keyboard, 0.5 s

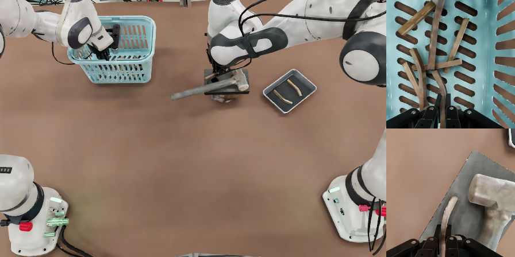R 84 966 728, 0 100 1, 52 1 -86, 9. L -368 1031 815, 5 100 0, 2 0 -100, 9. Camera 1071, -1 89 45, 100 1 0

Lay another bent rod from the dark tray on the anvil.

R> a1 s1 x6 L> x7
